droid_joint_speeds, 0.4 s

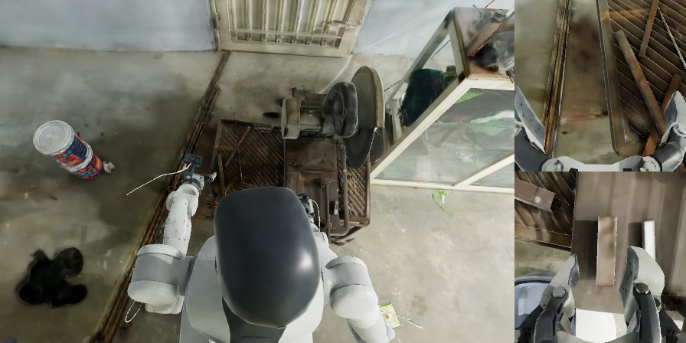R joints -123 -59 69 -134 -82 29 52, 301 -169 112, 68 8 -73, 13 -99 1, 43. L joints 106 -85 -90 -107 84 -8 -39, 451 256 121, 80 -10 -59, -13 -99 -2, 126. Camera -25 8 1343, 37 0 -93, 6 -100 2

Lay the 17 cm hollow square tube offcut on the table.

[-0.03, -0.02, 0.02, 0.01, 0.01, 0.00, -0.03, 0.65, 0.00, 0.00, 0.00, 0.00, 0.00, 0.00, 0.00, 0.00]
